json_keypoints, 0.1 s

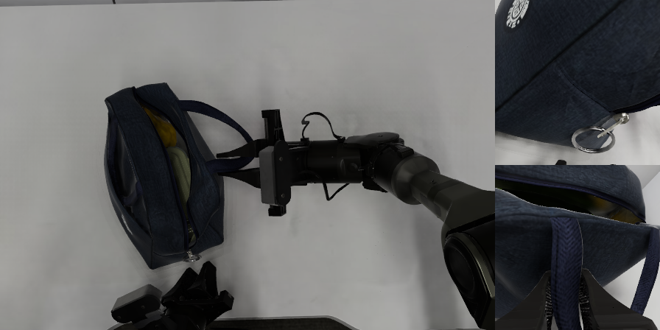R 335 3 134, 15 91 -40, 88 6 47, 15. L 200 48 47, 88 -17 -44, 13 -80 58, 24. Camera 11 -22 940, 37 0 -93, -1 -100 0
{"right": {"points": [317.0, -106.2, 181.6, 319.4, 1.5, 125.9, 350.5, 3.7, 142.5]}, "left": {"points": [94.5, 68.3, 100.0, 203.4, 30.1, 60.3, 197.5, 65.5, 34.6]}}

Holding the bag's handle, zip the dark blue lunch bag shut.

{"right": {"points": [317.0, -106.1, 181.9, 322.2, 1.7, 127.5, 347.8, 3.4, 141.2]}, "left": {"points": [102.8, 73.3, 101.6, 211.2, 34.8, 61.3, 205.5, 69.2, 36.1]}}
